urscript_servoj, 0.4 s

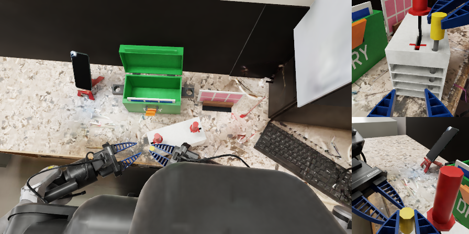R joints -11 -42 66 -114 50 2 -23, 212 95 150, 35 90 -24, 93 -36 0, 16. L joints 20 51 -28 -88 -22 -46 55, 214 169 82, 51 -82 -25, -85 -52 0, 34. Camera 125 17 914, 26 2 -97, 8 -100 0
servoj([-0.1877, -0.7409, 1.1511, -1.9826, 0.8760, 0.0269, -0.4069]) # right
rq_move(216) # right
servoj([0.3447, 0.8851, -0.4895, -1.5439, -0.3842, -0.8098, 0.9625]) # left
rq_move(171) # left

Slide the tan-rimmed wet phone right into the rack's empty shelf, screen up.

servoj([-0.1618, -0.7190, 1.1264, -1.9499, 0.8884, -0.0055, -0.4176]) # right
rq_move(255) # right
rq_move(170) # left
